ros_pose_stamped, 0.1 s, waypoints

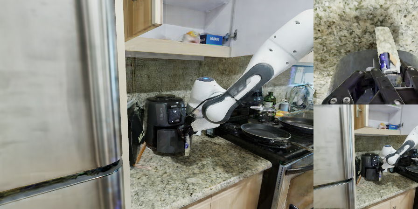R 555 199 139, 34 0 -94, -1 100 0, 32. Camera -61 617 487, 91 -36 -22, -37 -93 0
pose: {position: {x: 0.5551, y: 0.1994, z: 0.1392}, orientation: {x: -0.005, y: 0.985, z: -0.001, w: 0.172}}
gripper: {position: 0.0317}

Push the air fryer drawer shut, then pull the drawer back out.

pose: {position: {x: 0.5516, y: 0.1995, z: 0.1333}, orientation: {x: -0.012, y: 0.985, z: 0.001, w: 0.170}}
gripper: {position: 0.0004}
